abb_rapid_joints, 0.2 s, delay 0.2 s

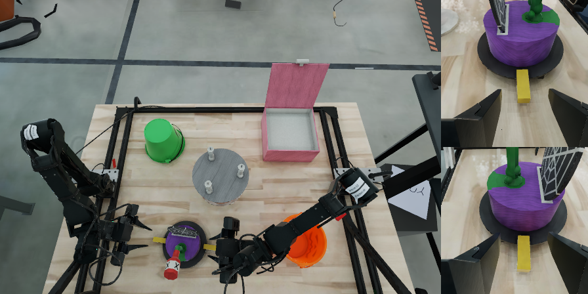R joints 32 124 77 7 30 22, -210 48 75, 8 82 -56, 100 -9 2, 45. L joints -73 73 16 -2 -49 -51, -175 272 60, -11 -81 -57, -99 14 -1, 46. Camera -254 5 919, 44 1 -90, -1 -100 -2
T_ROB_R: MoveAbsJ [32.4,124.4,76.5,7.0,29.7,22.1], vmax, fine, tool0;
T_ROB_R: g_MoveTo 45.5;
T_ROB_L: MoveAbsJ [-72.9,73.4,15.9,-1.5,-48.6,-50.9], vmax, fine, tool0;
T_ROB_L: g_MoveTo 45.8;

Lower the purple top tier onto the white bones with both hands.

T_ROB_R: MoveAbsJ [32.7,125.5,77.5,5.1,30.9,25.9], vmax, fine, tool0;
T_ROB_R: g_MoveTo 44.7;
T_ROB_L: g_MoveTo 45.4;
